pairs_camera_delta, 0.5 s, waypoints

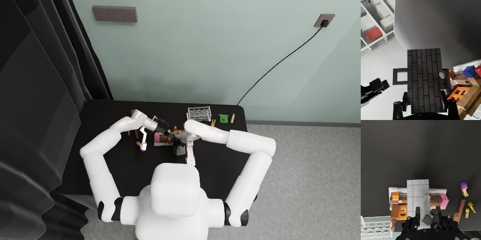R -3 144 1190, -20 39 90, -96 12 -27, 29. L -35 109 1271, 81 49 31, -30 -11 95, 62. Camera 1309, 3 -53 -85

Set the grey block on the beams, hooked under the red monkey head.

R: position x=-7 y=+15 z=+33 rotation rx=-0.8 ry=-0.9 rz=+0.2 grip=+1 | L: position x=+2 y=+1 z=-1 rotation rx=+0.1 ry=+0.4 rz=+0.2 grip=-41
